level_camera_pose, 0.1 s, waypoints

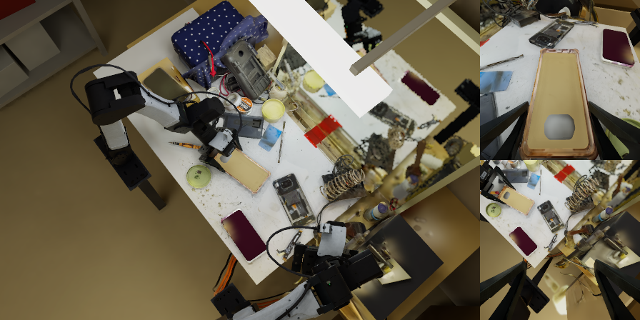R 200 1080 114, 4 87 48, 99 2 -11, 97. L -24 1311 423, 63 60 -49, -60 -2 -80, 87. Camera 1338, 0 95 30, 100 0 0
R550770279504587548599502489097 L494828356563560451440498420087

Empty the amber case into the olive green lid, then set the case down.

R550770279504588548599501489098 L495828356565559451440500420081
